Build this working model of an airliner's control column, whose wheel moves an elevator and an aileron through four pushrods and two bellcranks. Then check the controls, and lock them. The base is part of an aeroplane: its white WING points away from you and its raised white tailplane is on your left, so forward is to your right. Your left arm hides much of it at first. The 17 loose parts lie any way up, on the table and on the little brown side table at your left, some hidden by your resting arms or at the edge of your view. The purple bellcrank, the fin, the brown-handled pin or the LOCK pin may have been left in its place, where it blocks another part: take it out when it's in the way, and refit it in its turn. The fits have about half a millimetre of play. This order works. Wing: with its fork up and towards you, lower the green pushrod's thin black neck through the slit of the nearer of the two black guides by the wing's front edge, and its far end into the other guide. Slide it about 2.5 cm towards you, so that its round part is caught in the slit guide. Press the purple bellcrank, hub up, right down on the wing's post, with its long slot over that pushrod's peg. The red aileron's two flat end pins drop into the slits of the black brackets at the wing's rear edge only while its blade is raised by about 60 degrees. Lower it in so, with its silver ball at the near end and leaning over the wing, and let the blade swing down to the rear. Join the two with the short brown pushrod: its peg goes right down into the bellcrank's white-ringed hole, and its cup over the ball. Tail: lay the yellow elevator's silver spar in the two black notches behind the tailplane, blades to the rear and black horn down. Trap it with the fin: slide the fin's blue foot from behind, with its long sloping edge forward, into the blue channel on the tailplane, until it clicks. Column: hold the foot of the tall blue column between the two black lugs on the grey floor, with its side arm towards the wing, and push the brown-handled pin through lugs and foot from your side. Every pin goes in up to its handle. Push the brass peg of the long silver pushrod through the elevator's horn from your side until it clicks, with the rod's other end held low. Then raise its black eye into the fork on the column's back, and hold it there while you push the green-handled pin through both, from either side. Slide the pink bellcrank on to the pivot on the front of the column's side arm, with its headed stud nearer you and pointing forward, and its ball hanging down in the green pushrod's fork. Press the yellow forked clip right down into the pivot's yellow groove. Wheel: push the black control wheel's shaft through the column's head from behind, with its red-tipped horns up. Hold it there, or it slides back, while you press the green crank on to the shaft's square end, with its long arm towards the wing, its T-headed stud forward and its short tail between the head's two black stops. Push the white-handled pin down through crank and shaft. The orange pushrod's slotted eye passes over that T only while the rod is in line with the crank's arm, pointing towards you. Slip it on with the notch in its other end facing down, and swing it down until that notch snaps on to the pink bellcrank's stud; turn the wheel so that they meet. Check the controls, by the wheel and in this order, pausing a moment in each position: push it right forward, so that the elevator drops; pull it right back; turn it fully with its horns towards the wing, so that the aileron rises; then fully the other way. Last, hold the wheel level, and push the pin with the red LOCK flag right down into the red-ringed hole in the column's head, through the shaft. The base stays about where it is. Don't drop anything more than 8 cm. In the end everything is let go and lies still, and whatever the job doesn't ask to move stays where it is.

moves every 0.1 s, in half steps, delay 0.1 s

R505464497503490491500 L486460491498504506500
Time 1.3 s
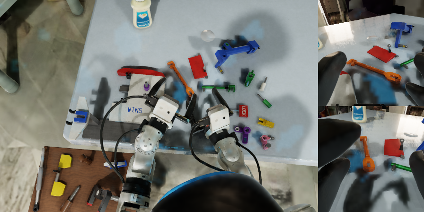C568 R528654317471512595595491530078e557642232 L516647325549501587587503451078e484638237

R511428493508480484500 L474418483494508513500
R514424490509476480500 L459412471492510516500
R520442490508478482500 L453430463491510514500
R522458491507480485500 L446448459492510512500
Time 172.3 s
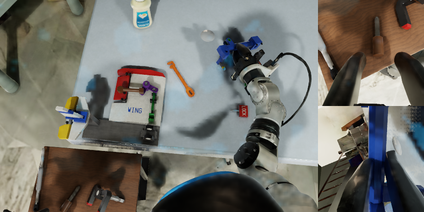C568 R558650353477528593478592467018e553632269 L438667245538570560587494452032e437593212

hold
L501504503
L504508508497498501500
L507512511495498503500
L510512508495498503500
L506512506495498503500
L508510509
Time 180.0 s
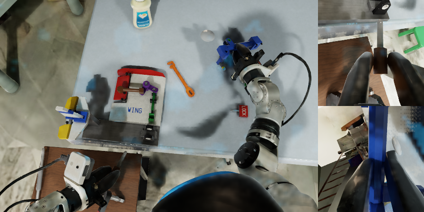C568 R558650354477528593478592467018e553632269 L478652269561560552579450465016e438592211

L550514508497504491490e498558506
L555510512498504489490e503570503
L556506515499502489490e510578501
L552502515499500489490e520584498
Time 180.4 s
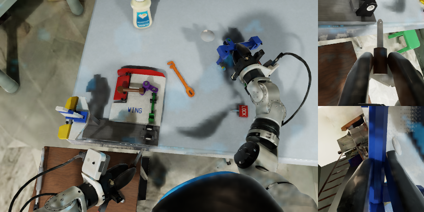C568 R558650354477528593478592467018e553632269 L488654271567554550573441465016e438603211

L545498517501494490490e528586493
L533496520501490490490e537586489
L521498520501484492490e547582486
L508500520497480495490e554576484
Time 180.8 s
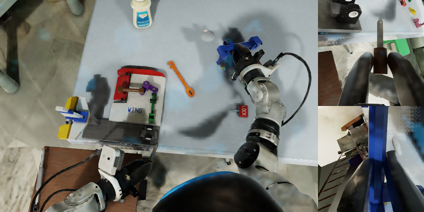C568 R558650354477528593478592467018e553632269 L497654274570548553568434470016e444619210

L497504514493476496490e559566482
L489508509491474495490e561558481
L483514501489474496490e562548479
L482516496489476496490e559538482
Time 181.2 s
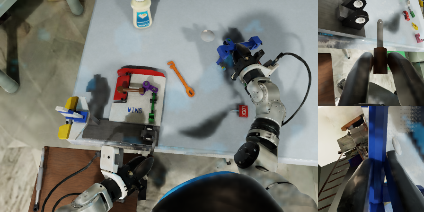C568 R558650354477528593478592467018e553632269 L497655277563547562568429484016e454631207

L485518493488480498490e549528485
L491516490490486499490e537518489
L496510492494492500490e523510493
L502504494e512506496
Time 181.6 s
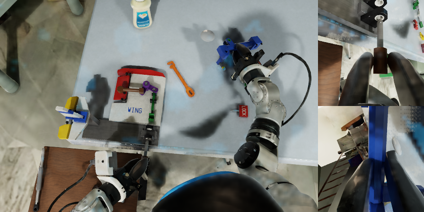C568 R558650354477528593478592467018e553632269 L493658276556550566568427498016e463636204

L508500496
L510498495
L510498495
L512498496
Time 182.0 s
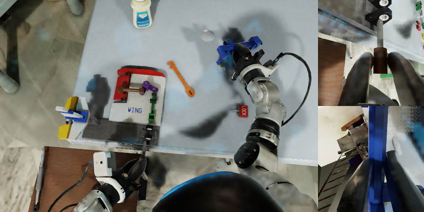C568 R558650354477528593478592467018e553632269 L493659276555551567569427500016e464636204

L509498497
L507500498
L504500499
hold
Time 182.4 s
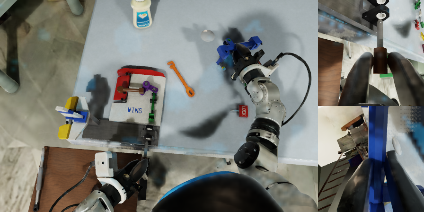C568 R558650354477528593478592467018e553632269 L494659276555551566568427499016e464637204

hold
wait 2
R497496503502498494490
R492492506505498491490
R485482508510496482490
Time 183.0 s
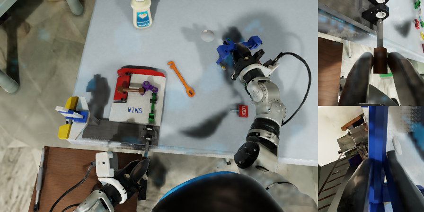C568 R557650354476528593479592467018e553632269 L494659276556551566568427499016e464637204

R478476508517494476490
R468466508524492468490
R459462509525488462490
R448456504532486454490
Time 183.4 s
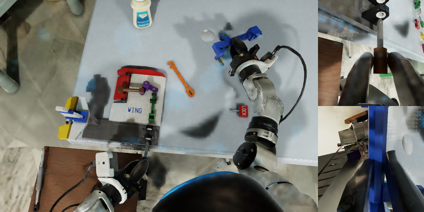C568 R553645356476521595494597477018e552632269 L494659276556551566568427499016e464637204

R441452499537484447490
R436450491543482443490
R429456485541480440490
R424466474541478440490
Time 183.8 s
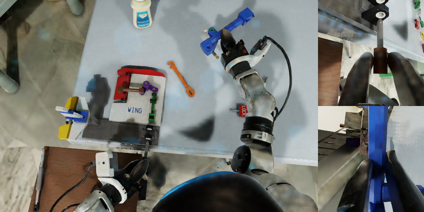C568 R542635356469507595531595503018e551633268 L494659276556551566568427499016e464637204

R424470468543476441490
R422476457544474443490
R419480447544474443490
R416484436546472446490
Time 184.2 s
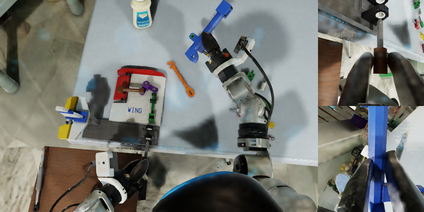C568 R529630350456498590555578529018e552635265 L494658276556551566568427499016e464637204

R409488427547468448490
R410494417547464455490
R412496409545464460490
R421500404543464466490
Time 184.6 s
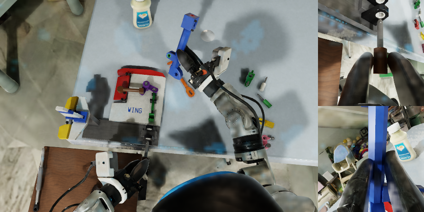C568 R512629336435493576564548560018e554638259 L494658276556551566568427499016e464637204

R422498400542462470490
R430502396538462475490
R437502394537464479490
R445502393533466484490
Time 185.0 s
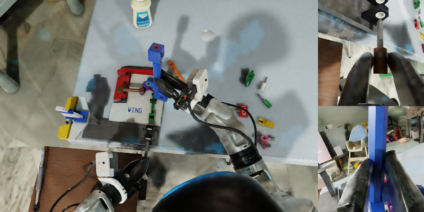C568 R498630318417491555553521582018e556640254 L494658276556551566568427499016e464637204

R451500395532466487490
R463500409526472492490
R472498425521476494490
R485496451515486499490
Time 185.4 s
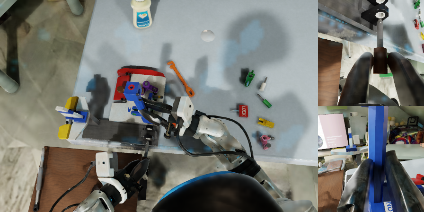C568 R489632300407491535534503594018e559641250 L494658276556551566568427499016e464637204

R492496468511490499490
R499496485506498502490
R502496494
R506494502
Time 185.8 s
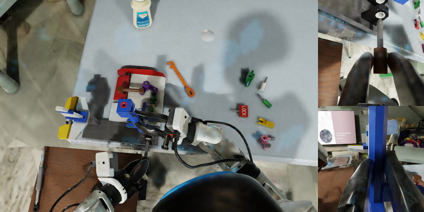C568 R487632294404491527527498596018e560641249 L494658276556551566568427499016e464637204

R504494506
R504494506
R504496506
R504496506
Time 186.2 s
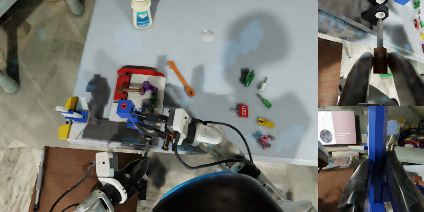C568 R487632293404491527527497596018e560641248 L494658276556551566568427499016e464637204

R503496503
R501498503
hold
hold
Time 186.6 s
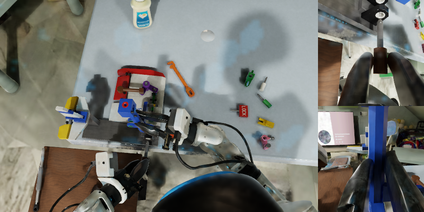C568 R487631294405490528528497596018e560641248 L494658276556551566568427499016e464637204

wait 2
R501506498
R503512497
R501516496
R501518498
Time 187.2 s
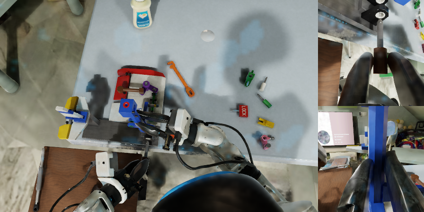C568 R488632294405490529529497596018e560641247 L494658276556551566568427499016e464637204

R499512497
R499508496
R497504495
R497502495
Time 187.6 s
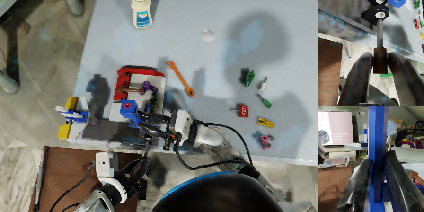C568 R488634294405490529530497595018e559641247 L494658276556551566568427499016e464637204

R497502497
R499502497
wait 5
R501500498500498500490
R501502498
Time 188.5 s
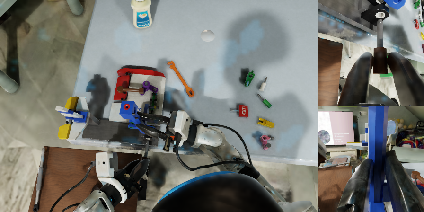C568 R488634294405490528529497596018e559641247 L494658276556551566568427499016e464637204

R500502500
R499504502
R500504500
R500506500
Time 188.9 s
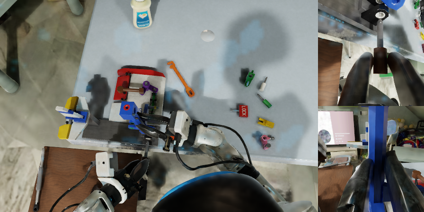C568 R488634294404490528528497596018e559641247 L494658276556551566568427499016e464637204

R501506498
R500508500
R498508499
R498512499
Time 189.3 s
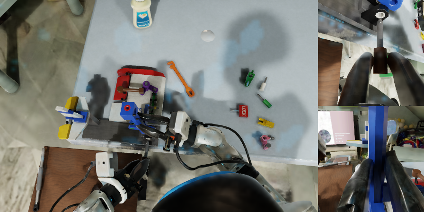C568 R488636294404490528528497596018e559641247 L494658276556551566568427499016e464637204

R499512497
R501512498
R501510498
R501512498
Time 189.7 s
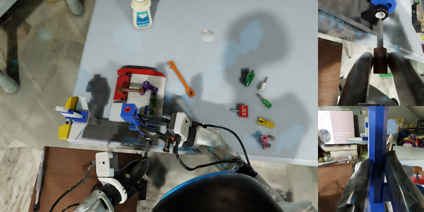C568 R488638294404490528528497596018e559641247 L494658276556551566568427499016e464637204

R499512497
R500514500
R501512498
R500508500
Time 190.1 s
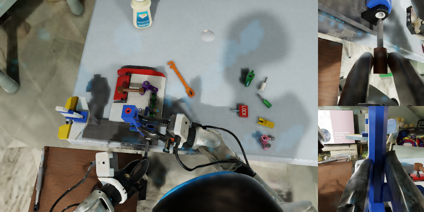C568 R488640294404490528528497596018e558641247 L494658276556551566568427499016e464637204

hold
hold
hold
hold
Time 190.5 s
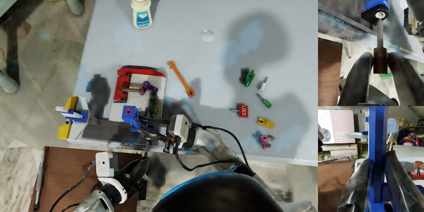C568 R488640293404490528528497596018e558641247 L494658276556551566568427499016e464637204

R498498499
R496498499
R496498499
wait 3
L501500504
L501500509
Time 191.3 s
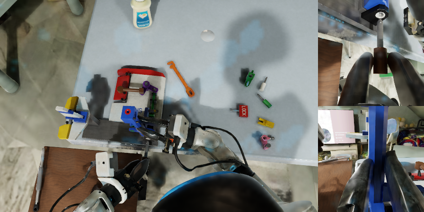C568 R488640293404490528528497596018e558641247 L494658276556550566568427499016e464637204

L503502509
L504502508
L502502507
L501500509
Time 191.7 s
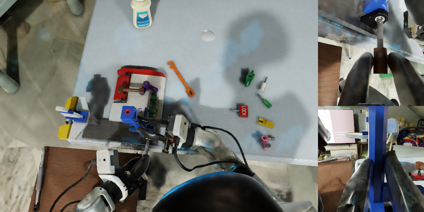C568 R487640293404490528528497596018e558641247 L494658278555550566568427498016e464637206

L502500507
L504500508
L502500507
L503500509
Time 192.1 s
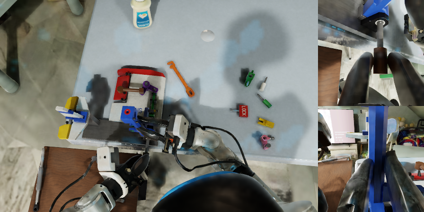C568 R487640293404490528528497596018e558641247 L494659279555551566568427499016e464638207

R498500499 L501500509
R496500501 L502500507
R498498499 L501500504
R503498499 L501500504
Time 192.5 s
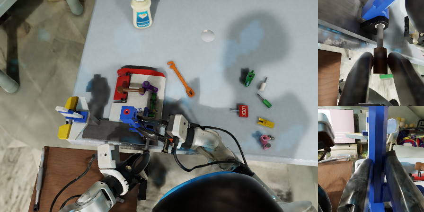C568 R487640293404490528528497596018e558641247 L495659280556551566568427499016e464638209

R504500499 L500500506
R507502498 L500500506
R504504499 L500500506
R500504500 L500500506
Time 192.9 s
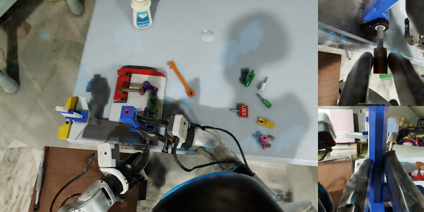C568 R487640293404491528528497596018e558641247 L495659281556551566568427499016e464638209

R498504499 L500500506
R497502501 L501500504
R500498500 L501498509
R503498499 L501498515
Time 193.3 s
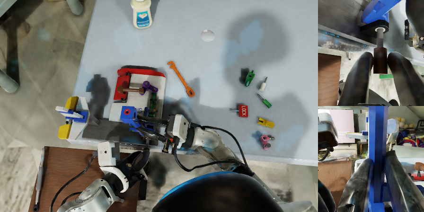C568 R487640293404490528528496596018e558641247 L495659281556551566568427499016e464638210

R503498499 L502498518
R503502499 L502498518
R502502501 L502498518
L502498518
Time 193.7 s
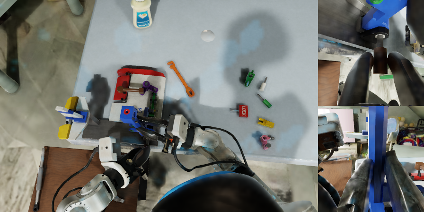C568 R487640293404491528528497596018e558641247 L495659284556551566568427499016e464638213

L501498517
L501498517
L502498520
L502498520
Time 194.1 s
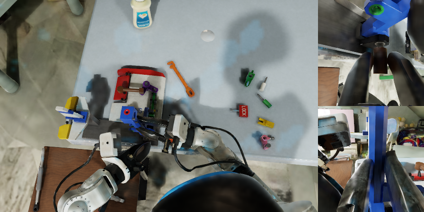C568 R487640293404490528528496596018e558641247 L495659286556551565568427499016e464639215

L501498515
L499498510
L500496506
L500500500
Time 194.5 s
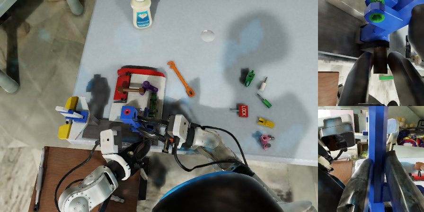C568 R487640293404490528528497596018e558641247 L495659288556551565568427499016e464639217

hold
hold
hold
hold
L499500502
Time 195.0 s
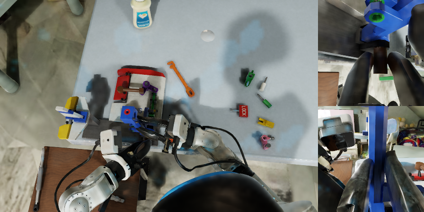C568 R487640293404490528528497596018e558641247 L495659288556551566568427499016e464639217

L499498504503500497490
L500498506
L500496506
L500498506
